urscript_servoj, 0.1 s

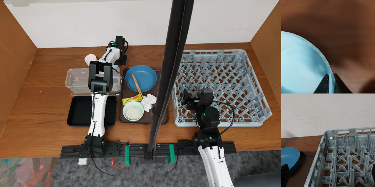R joints 5 0 2 -5 0 7, 242 -231 200, 100 8 -6, 7 -99 -12, 93. L joints -11 143 119 -43 -9 1, 572 176 39, 42 9 -90, -15 -97 -17, 5. Camera -174 35 914, 50 0 -87, -2 -100 -1
servoj([0.0872, 0.0036, 0.0342, -0.0830, -0.0039, 0.1209]) # right
rq_move(0) # right
servoj([-0.1964, 2.5014, 2.0739, -0.7475, -0.1606, 0.0168]) # left
rq_move(240) # left

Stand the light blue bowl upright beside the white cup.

servoj([-0.1988, 2.5036, 2.0744, -0.7452, -0.1620, 0.0148]) # left
rq_move(134) # left
